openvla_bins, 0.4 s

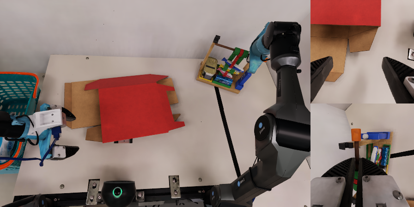R 361 -183 699, 19 -5 98, -32 94 11, 7. L -276 100 623, 49 24 84, 24 89 -39, 92. Camera 711, 10 -47 -88

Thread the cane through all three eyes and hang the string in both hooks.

129 124 124 132 128 127 0 128 128 128 128 128 128 255
